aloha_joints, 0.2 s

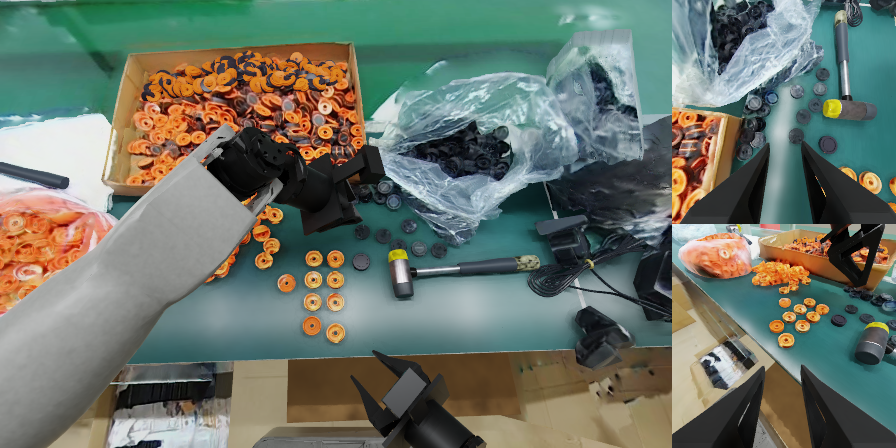R joints 30 -19 19 120 3 -23 21, 348 -24 41, 60 63 -49, 72 -70 -2, 42. L joints 28 27 -45 -87 -4 36 56, 584 -1 64, 13 -60 -79, -98 -19 -1, 38. Camera 345 23 547, 40 0 -92, 1 -100 0
[0.494, 0.473, -0.780, -1.514, -0.067, 0.623, 0.984, 0.42, 0.526, -0.340, 0.334, 2.088, 0.061, -0.402, 0.373, 0.46]

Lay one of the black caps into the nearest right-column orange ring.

[0.487, 0.465, -0.787, -1.503, -0.069, 0.614, 0.976, 0.43, 0.511, -0.329, 0.338, 2.077, 0.066, -0.397, 0.363, 0.46]
